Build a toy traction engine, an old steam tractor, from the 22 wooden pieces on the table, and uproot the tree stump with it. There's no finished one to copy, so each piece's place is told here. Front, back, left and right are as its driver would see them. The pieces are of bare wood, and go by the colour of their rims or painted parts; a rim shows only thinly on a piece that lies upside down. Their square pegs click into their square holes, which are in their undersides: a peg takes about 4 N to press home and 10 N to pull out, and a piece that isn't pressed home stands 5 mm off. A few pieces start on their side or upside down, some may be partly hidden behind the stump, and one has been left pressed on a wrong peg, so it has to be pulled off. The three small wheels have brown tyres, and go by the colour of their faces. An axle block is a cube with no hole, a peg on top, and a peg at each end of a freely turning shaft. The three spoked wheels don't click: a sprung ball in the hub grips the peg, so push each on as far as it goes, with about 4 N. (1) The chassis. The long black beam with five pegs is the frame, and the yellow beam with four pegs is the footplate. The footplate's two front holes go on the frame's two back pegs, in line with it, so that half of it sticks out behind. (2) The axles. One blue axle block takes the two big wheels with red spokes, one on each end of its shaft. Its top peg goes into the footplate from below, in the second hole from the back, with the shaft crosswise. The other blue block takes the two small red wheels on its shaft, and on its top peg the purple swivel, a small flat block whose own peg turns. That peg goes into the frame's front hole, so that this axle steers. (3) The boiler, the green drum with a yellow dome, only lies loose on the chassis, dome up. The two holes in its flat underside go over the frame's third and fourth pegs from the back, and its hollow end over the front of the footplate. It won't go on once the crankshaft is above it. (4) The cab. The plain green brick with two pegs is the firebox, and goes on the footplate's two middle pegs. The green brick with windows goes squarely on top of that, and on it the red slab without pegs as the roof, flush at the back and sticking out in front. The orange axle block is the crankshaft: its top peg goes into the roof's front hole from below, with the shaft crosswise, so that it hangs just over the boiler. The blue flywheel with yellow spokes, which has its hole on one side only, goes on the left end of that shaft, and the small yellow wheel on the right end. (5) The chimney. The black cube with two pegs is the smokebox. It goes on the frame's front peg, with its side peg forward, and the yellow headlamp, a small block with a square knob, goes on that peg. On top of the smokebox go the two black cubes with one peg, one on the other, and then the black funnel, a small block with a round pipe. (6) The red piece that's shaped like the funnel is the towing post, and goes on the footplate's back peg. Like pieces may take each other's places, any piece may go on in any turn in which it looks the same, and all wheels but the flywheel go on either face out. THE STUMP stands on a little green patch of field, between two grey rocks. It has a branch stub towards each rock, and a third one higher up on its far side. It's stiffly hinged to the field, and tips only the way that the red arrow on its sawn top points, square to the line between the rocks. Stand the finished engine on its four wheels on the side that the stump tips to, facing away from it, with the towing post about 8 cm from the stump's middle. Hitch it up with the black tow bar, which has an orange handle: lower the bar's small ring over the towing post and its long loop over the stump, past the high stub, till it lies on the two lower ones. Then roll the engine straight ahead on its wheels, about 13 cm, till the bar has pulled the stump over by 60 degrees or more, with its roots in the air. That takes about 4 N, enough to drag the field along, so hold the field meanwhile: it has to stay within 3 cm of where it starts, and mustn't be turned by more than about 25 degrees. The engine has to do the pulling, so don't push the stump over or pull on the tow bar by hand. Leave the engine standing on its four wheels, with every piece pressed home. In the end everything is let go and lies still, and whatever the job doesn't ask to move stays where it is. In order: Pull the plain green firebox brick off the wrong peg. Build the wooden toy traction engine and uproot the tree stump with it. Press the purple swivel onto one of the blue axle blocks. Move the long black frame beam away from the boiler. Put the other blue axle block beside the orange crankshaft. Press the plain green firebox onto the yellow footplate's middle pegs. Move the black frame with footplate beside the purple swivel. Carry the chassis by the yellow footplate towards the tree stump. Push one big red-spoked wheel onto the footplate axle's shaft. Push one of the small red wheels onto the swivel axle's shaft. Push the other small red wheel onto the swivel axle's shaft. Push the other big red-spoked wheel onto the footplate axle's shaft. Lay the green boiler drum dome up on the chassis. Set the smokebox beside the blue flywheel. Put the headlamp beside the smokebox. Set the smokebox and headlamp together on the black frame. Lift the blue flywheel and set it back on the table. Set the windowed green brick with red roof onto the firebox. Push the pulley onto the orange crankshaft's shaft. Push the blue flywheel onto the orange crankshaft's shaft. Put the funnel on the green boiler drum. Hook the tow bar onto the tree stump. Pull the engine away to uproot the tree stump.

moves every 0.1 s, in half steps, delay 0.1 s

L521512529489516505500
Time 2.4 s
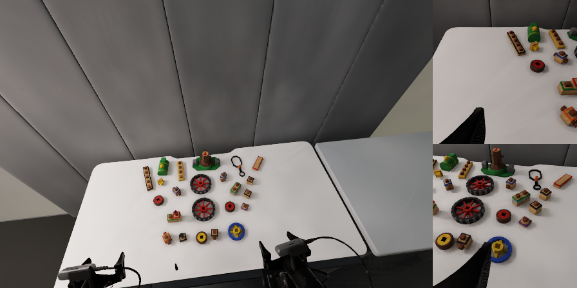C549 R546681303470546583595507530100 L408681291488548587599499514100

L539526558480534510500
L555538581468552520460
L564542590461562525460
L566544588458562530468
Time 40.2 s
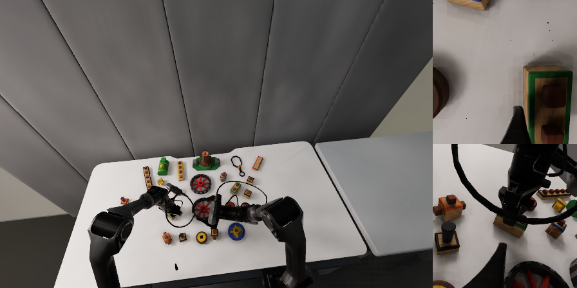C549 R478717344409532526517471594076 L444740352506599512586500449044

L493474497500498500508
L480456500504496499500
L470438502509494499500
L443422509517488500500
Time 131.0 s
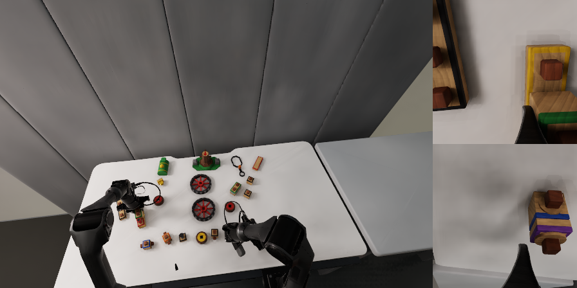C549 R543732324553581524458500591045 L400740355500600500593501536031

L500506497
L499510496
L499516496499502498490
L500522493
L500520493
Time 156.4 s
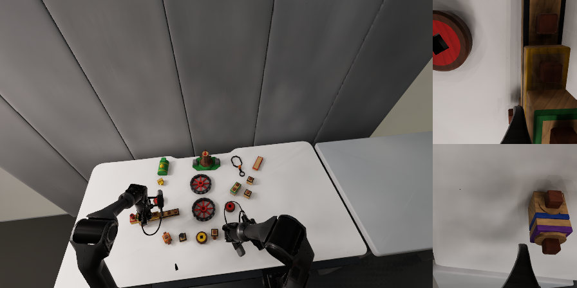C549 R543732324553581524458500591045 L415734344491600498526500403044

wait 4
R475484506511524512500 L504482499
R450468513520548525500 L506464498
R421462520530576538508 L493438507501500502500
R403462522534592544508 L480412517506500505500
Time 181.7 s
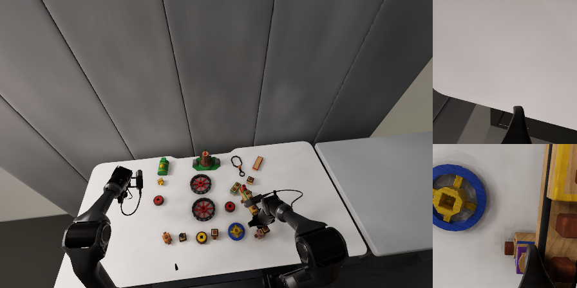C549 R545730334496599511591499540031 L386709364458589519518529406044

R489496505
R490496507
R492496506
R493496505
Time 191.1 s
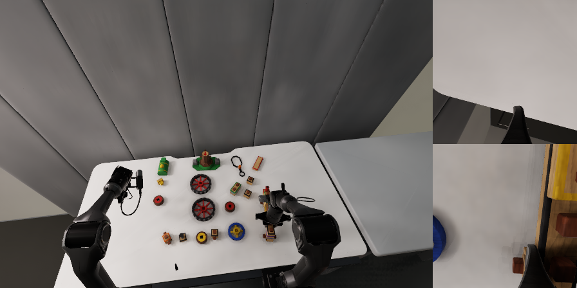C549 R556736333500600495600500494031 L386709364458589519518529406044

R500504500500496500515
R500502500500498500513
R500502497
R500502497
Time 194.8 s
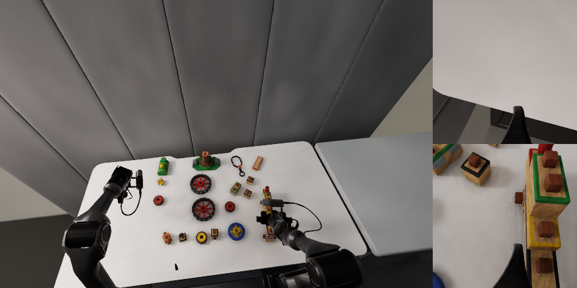C549 R556726344502576565600500496052 L386709364458589519518529406044

R500494503
R501494504
R501494504
R500496503
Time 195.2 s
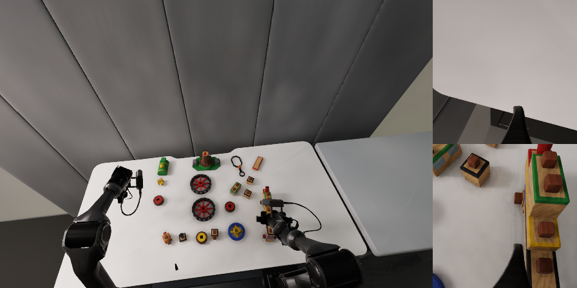C549 R556726344503576565600500495052 L386709364458589519518529406044

R500496503
R500496503
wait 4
R503510510503500500500
R505520521503502500500
R502534530
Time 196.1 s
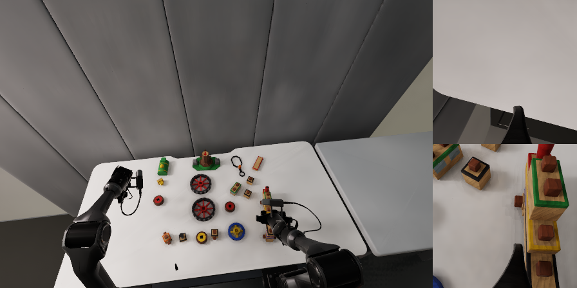C549 R556726345503575566600500495052 L386709364458589519518529406044

R503544535502502499500
R503536535
R502528533
R501516522
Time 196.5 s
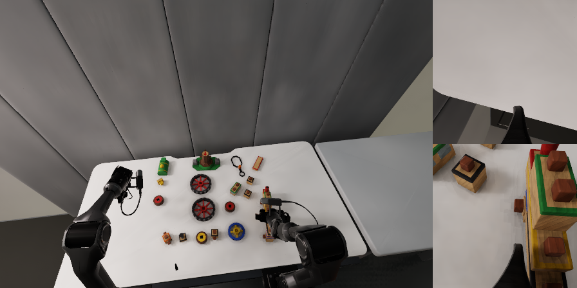C549 R557732349504575566600499494052 L386709364458589519518529406044

R501510512
R502506506
R503506505
R502506503
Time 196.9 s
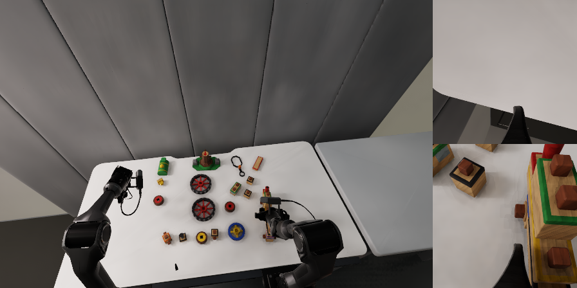C549 R557733351504574567600499494052 L386709364458589519518529406044

R502506503
R500504503498500501460
R500502503500500500460
R501502502500500500461
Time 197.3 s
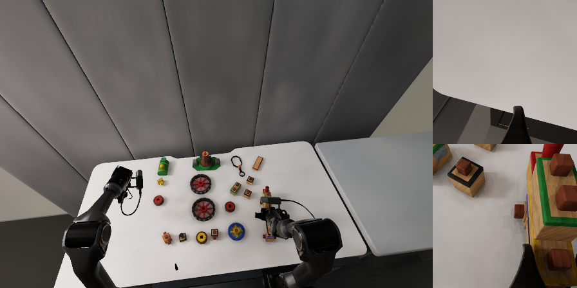C549 R557733351504574567600500494035 L386709364458589519518529406044

R500502500500500500470
R500502500498500501470
R502502499498500501470
hold
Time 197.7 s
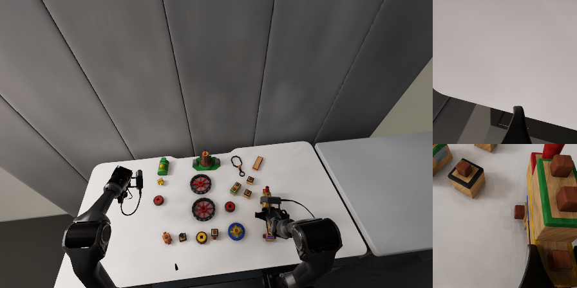C549 R557733351504574567600500494031 L386709364458589519518529406044

hold
hold
hold
R499490498 L540510511500498493500
R499480498 L580522522501494487500
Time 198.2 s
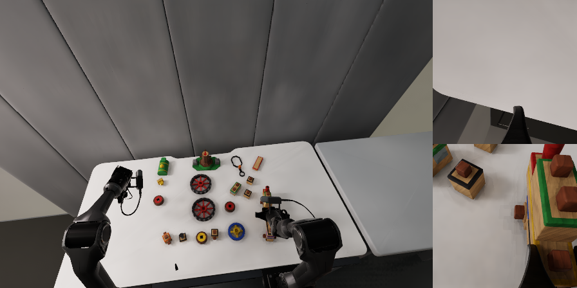C549 R557733352504574567600500494031 L387709364458589520518529406044

R498474497 L626538533503486473505
R499468498 L652548537505478462505
R498470504 L664550540507470451500
R500474510507500500490 L668550542508464445500
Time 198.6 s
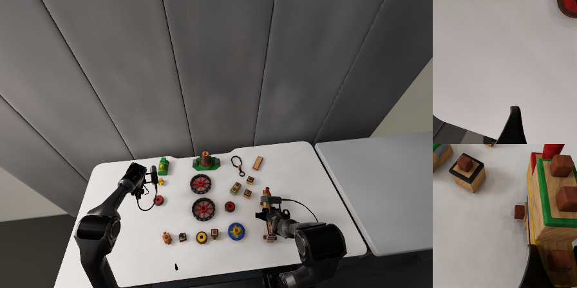C549 R557732350504577564600500494031 L406714371470593521527530408049

R500480510507500500490 L668548542507460441500
R498480511507500500490 L668546542507458438500
R498480511507500500490 L667544545506460439500
R498480511509500499490 L670542548507462438500
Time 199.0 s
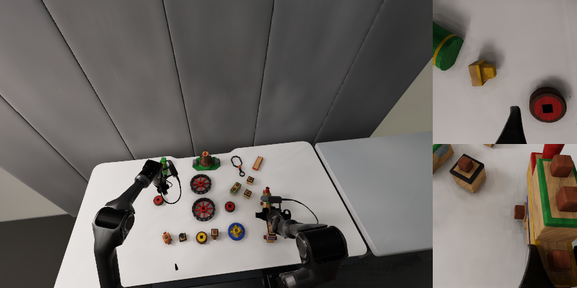C549 R557731350504577564600500494031 L433723378495598521554520418049

R499484508507500500490 L669542551508466445500
R499490506 L669540551508470450500
R501494504 L645532544507476461500
R501496504 L620526534505484472500
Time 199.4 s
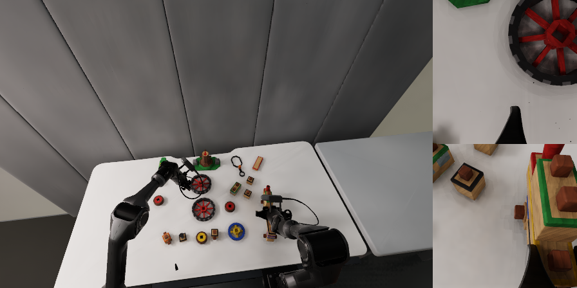C549 R557730351504576565600500493031 L460731386518595526571506430049

L570512522503490483500
L534502513503494490500
L510496507501496494500
L505494507502496496500
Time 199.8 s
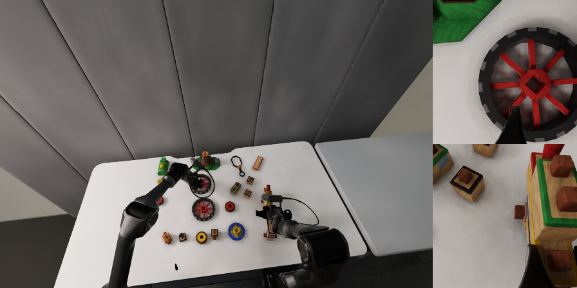C549 R557729351504575566600500493031 L472734388524593528574501433049

L503494505
L503496505
L502498503
L502498503
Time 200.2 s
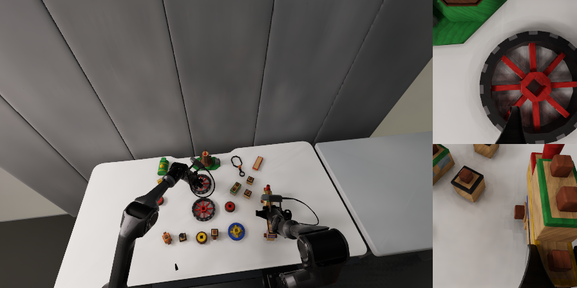C549 R557729351504575566600500494031 L472734389524593528575501434049

hold
hold
hold
L500514507
L502532513
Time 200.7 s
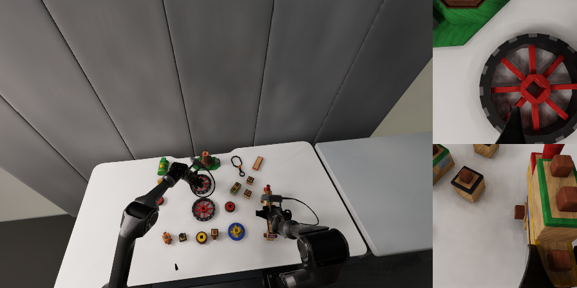C549 R557729351504575566600500494031 L472733389525592529575500434049

L507546517
L510554517
L509544513
L508534511
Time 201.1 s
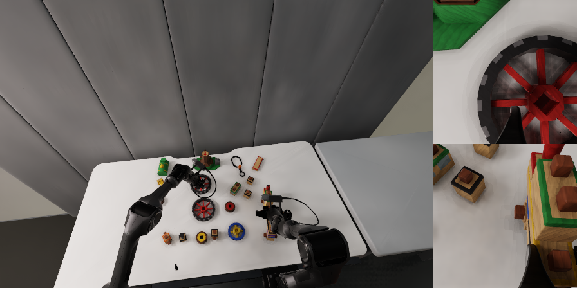C549 R557729351504575566600500494031 L474741392525592529575500434049

L505518507
L503506505
L503504500
L502504499
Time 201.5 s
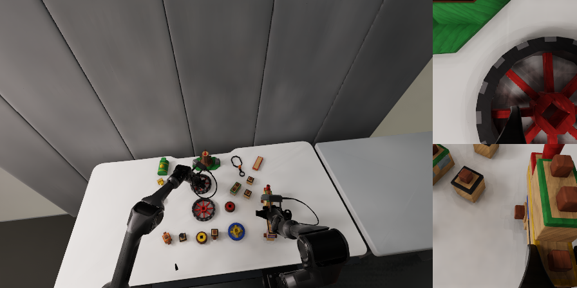C549 R557729351504575566600500494031 L474743393525592529575500434049

L500504497
L500506497
L500504497500500500460
L500504497500500500460
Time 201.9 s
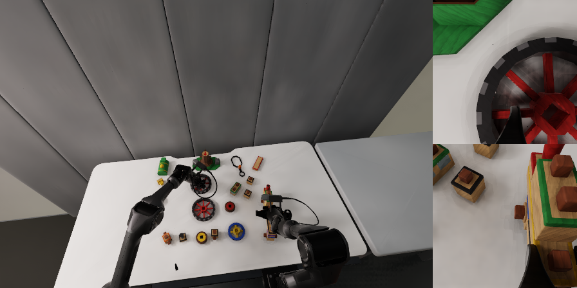C549 R557729351504575566600500494031 L474743393525592529575500434042

L500504497498500501465
L498504497498500501471
L498504497498500501470
L499504496498500501470
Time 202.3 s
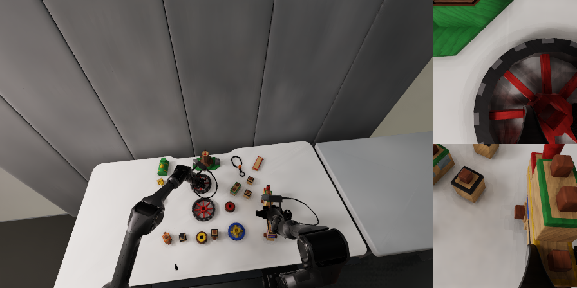C549 R557729351504575566600500494031 L475743393525592530576500435030

L499504496
L498504497
L498504497
L499504498
L499504498
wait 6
R471486491505480497490 L499484498
R443472482510460490490 L498466497
R421466473514440482490 L490436458489482495490
R415468467516428474490 L486406422480462490490
R418472468520422469490 L483388394472434481490
